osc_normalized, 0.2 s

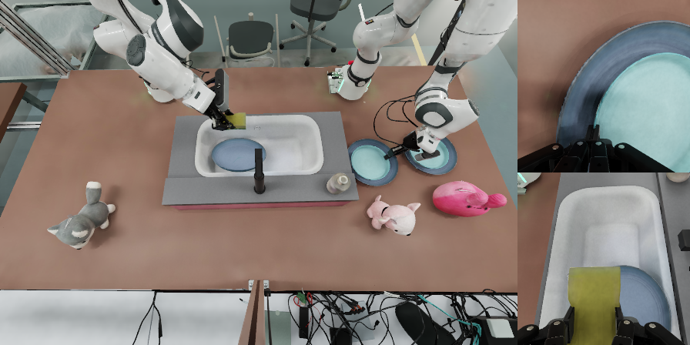R 400 -87 315, -6 48 -87, 100 5 -4, 44. L 416 640 22, 10 -33 -94, 29 -89 34, 3. Camera 826 24 937, -34 -2 -94, 0 100 -2

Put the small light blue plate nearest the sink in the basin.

[0.000, 0.000, 0.000, 0.000, 0.000, 0.000, 0.90, 0.002, -0.011, 0.142, 0.002, 0.000, -0.010, 0.99]
